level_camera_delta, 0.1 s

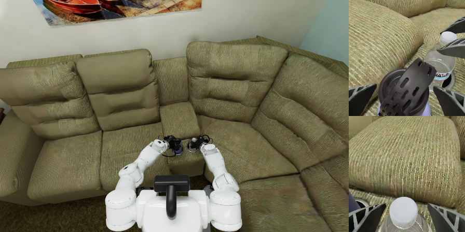R 124 1350 675, -38 60 70, 90 7 43, 57. L -9 1337 658, 59 64 50, 67 -4 -74, 72. Camera 1456, -2 83 56, 100 3 0

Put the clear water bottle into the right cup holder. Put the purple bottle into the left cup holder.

R501494497500500500499 L496497495500500500499
